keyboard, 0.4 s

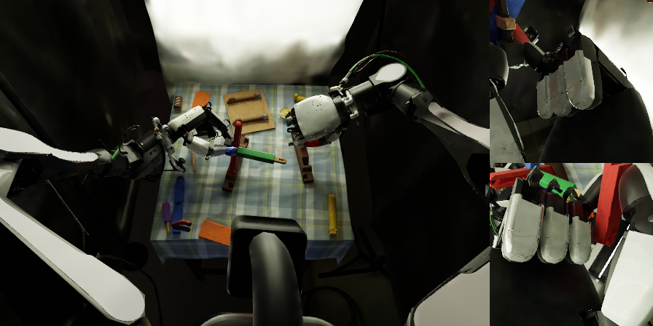R 168 665 445, 3 91 -41, 99 2 11, 12, tips 45 91 65, 45 53 70, 24 75 6, 38 73 -9, 50 73 -26. L -40 658 439, 96 -7 -27, 27 -4 96, 16, tips 39 -93 70, 39 -50 72, 23 -73 11, 38 -73 -4, 48 -73 -18. Camera 755, 1 86 50, 100 -1 0

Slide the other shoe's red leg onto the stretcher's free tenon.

R> a14 r10 s28 e9 x12 L> x16
